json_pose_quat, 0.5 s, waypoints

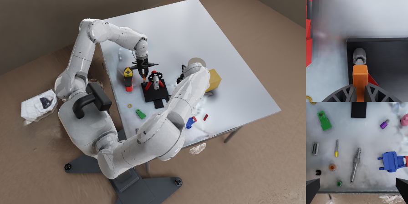R 391 -122 334, -5 21 -98, 94 -32 -12, 89. L 437 260 114, -9 -20 -98, 92 -39 0, 14. Camera -6 -449 1199, 30 41 -86, 81 -59 0
{"right": {"position": [0.391, -0.122, 0.334], "rotation": [0.102, -0.811, -0.575, -0.040], "gripper": 0.089}, "left": {"position": [0.437, 0.260, 0.114], "rotation": [0.060, 0.828, 0.549, -0.094], "gripper": 0.014}}

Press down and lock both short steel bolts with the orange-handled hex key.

{"left": {"position": [0.438, 0.261, 0.106], "rotation": [0.062, 0.826, 0.552, -0.098], "gripper": 0.000}}
